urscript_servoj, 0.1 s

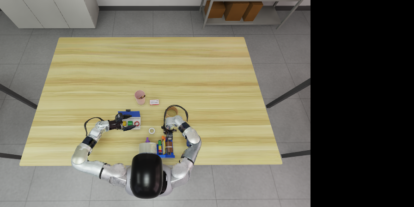R joints -69 -40 74 28 -21 -59 73, 259 -114 54, -13 -2 -99, 6 -100 1, 31. L joints -62 88 -72 -6 -90 9 -47, 291 106 216, 30 -89 -34, 87 41 -29, 71. Camera 14 -26 1101, 40 0 -92, 0 -100 0
servoj([-1.2035, -0.7064, 1.2836, 0.4825, -0.3719, -1.0255, 1.2698]) # right
rq_move(160) # right
servoj([-1.0897, 1.5361, -1.2561, -0.0978, -1.5655, 0.1538, -0.8263]) # left
rq_move(39) # left

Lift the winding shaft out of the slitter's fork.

servoj([-1.1780, -0.6855, 1.2804, 0.5036, -0.4331, -1.0257, 1.2219]) # right
rq_move(157) # right
rq_move(38) # left
